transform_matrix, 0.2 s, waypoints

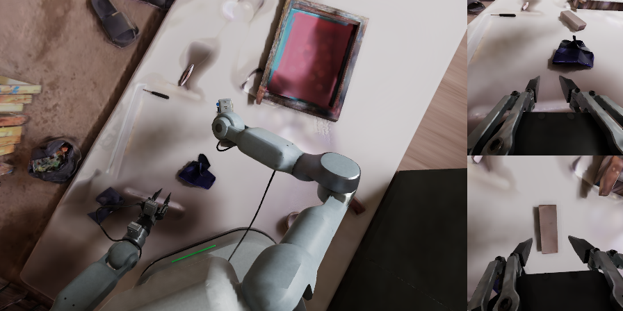R 430 -280 88, 16 -5 -99, -28 -96 0, 74. L 275 50 61, 52 -56 -64, -69 -72 7, 39. Camera 236 -222 1321, 6 -3 -100, -37 -93 0
right matrix: 0.945 -0.285 0.163 0.430 -0.281 -0.959 -0.049 -0.280 0.170 0.001 -0.985 0.088; gripper: 0.074
left matrix: 0.502 -0.690 0.521 0.275 -0.408 -0.720 -0.561 0.050 0.763 0.069 -0.643 0.061; gripper: 0.039

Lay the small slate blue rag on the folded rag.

right matrix: 0.944 -0.287 0.162 0.429 -0.283 -0.958 -0.047 -0.281 0.169 -0.001 -0.986 0.088; gripper: 0.080
left matrix: 0.628 -0.587 0.511 0.282 -0.362 -0.802 -0.475 0.074 0.689 0.114 -0.716 0.065; gripper: 0.040
